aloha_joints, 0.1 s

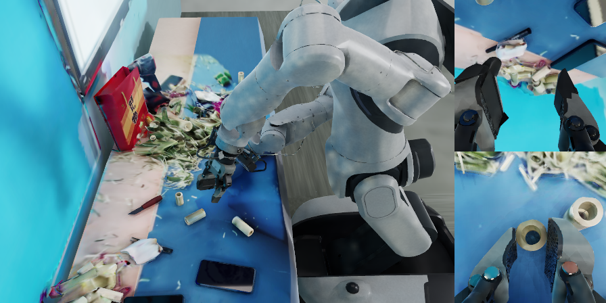R joints -86 -100 54 -89 -102 47 42, 423 -20 38, 75 -13 -64, -18 -98 -1, 23. L joints -43 -72 63 -110 59 -35 -26, 433 230 166, 34 24 -91, -56 83 0, 41. Camera 388 916 942, 0 -74 -67, -100 1 -1
[-0.751, -1.256, 1.095, -1.921, 1.036, -0.618, -0.461, 0.34, -1.494, -1.739, 0.938, -1.558, -1.782, 0.819, 0.724, 0.19]

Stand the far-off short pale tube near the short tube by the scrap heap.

[-0.751, -1.256, 1.095, -1.921, 1.036, -0.618, -0.461, 0.35, -1.486, -1.728, 0.931, -1.547, -1.766, 0.822, 0.714, 0.10]
